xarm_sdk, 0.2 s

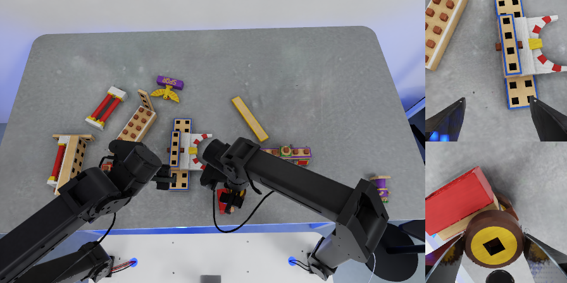R 193 -80 74, -6 -5 -100, 92 -39 -3, 51. L 225 154 185, 52 -8 -85, -13 -99 2, 61. Camera 5 -8 847, 41 0 -91, -1 -100 0
right.set_servo_cartesian([192.6, -80.3, 73.7, -178.1, 3.9, 67.2])
right.set_gripper_position(493)
left.set_servo_cartesian([224.8, 153.6, 185.1, 178.7, -31.9, -6.5])
left.set_gripper_position(589)

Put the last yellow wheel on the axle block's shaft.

right.set_servo_cartesian([191.7, -80.7, 71.4, -178.0, 4.7, 67.2])
right.set_gripper_position(633)
left.set_servo_cartesian([223.3, 145.8, 180.8, 179.2, -31.0, -10.4])
left.set_gripper_position(819)
